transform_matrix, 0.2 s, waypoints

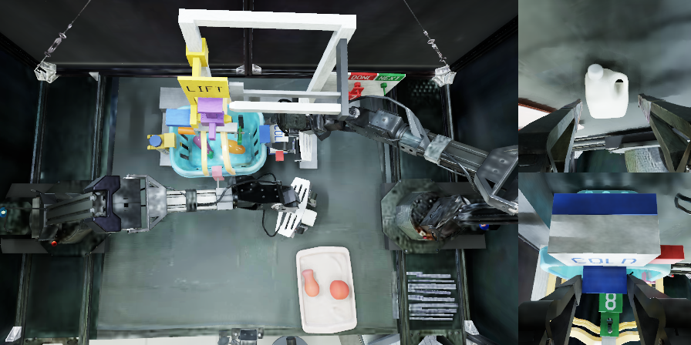R 201 -57 155, 1 81 -58, -100 -2 -5, 43. L 4 -162 29, -18 -47 -86, 93 -36 1, 59. Camera 1 -1 899, 14 -3 -99, 0 -100 3
right matrix: 0.048 -0.999 0.012 0.201 -0.584 -0.019 0.812 -0.057 -0.810 -0.046 -0.584 0.155; gripper: 0.043
left matrix: 0.312 0.934 -0.177 0.004 0.805 -0.358 -0.473 -0.162 -0.505 0.005 -0.863 0.029; gripper: 0.059

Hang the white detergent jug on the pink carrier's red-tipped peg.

right matrix: 0.029 -1.000 -0.005 0.196 -0.591 -0.021 0.807 -0.061 -0.806 -0.021 -0.591 0.144; gripper: 0.000
left matrix: 0.315 0.933 -0.175 0.002 0.803 -0.360 -0.476 -0.165 -0.507 0.010 -0.862 0.022; gripper: 0.060
